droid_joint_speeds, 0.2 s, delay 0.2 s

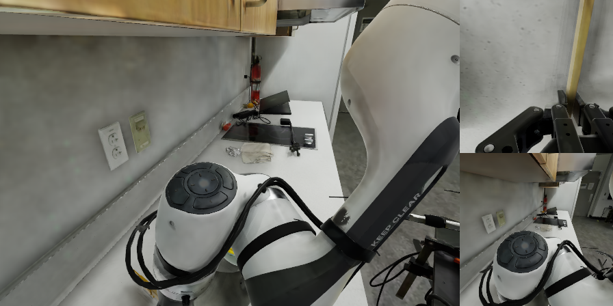R joints 29 45 8 -98 -34 154 58, 582 425 25, 28 2 -96, -9 100 0, 7. Camera 344 542 484, 58 -68 -45, -77 -64 -1

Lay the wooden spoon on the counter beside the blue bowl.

[0.02, 0.00, -0.02, 0.00, -0.06, 0.00, 0.07, 0.42]
